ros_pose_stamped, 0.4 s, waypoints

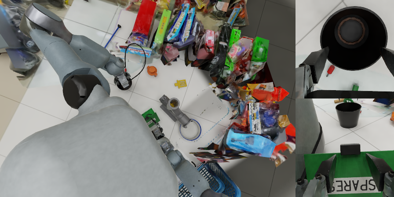R 124 44 134, -5 91 -42, 100 6 1, 45. L 113 379 117, 0 0 -100, -100 0 0, 74. Camera 109 29 1191, 8 14 -99, 86 -51 0
right_pose: {position: {x: 0.1244, y: 0.0438, z: 0.1344}, orientation: {x: -0.576, y: -0.615, z: -0.371, w: 0.390}}
right_gripper: {position: 0.0453}
left_pose: {position: {x: 0.1127, y: 0.3785, z: 0.1167}, orientation: {x: 0.708, y: -0.707, z: 0.000, w: 0.002}}
left_gripper: {position: 0.0742}

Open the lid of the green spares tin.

right_pose: {position: {x: 0.1244, y: 0.0483, z: 0.1493}, orientation: {x: -0.616, y: -0.660, z: -0.296, w: 0.312}}
right_gripper: {position: 0.0464}
left_pose: {position: {x: 0.1133, y: 0.3793, z: 0.1167}, orientation: {x: 0.707, y: -0.707, z: 0.001, w: 0.002}}
left_gripper: {position: 0.0737}
